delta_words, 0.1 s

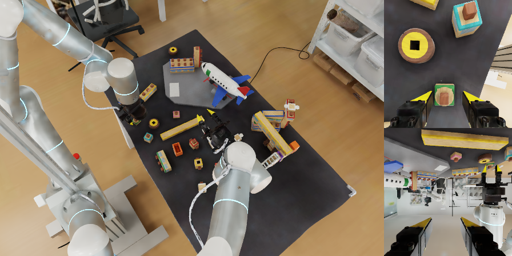R 50 1064 682, -56 0 83, -83 0 -56, 45. L -274 1235 763, -2 100 0, -66 -1 -76, 45. Camera 1260, 0 87 50, 100 0 0

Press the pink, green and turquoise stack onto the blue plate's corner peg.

R right 0 tipaway 0 open 2 L right 5 up 33 away 1 tipright 1 open 1
